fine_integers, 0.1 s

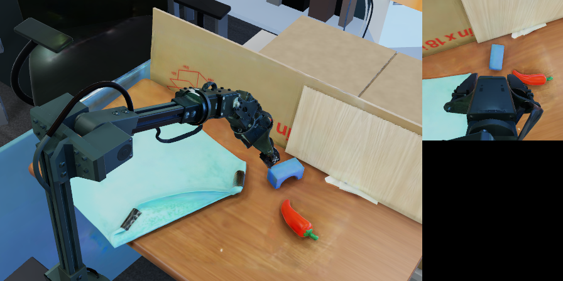R 366 -38 99, 45 -14 -88, -28 -96 1, 46. Camera -153 -349 732, 54 44 -71, 63 -78 0
36613,-3790,9887,29412,-4206,7435,4649

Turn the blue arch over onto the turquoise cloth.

37448,-4452,7465,29133,-5231,7410,4648
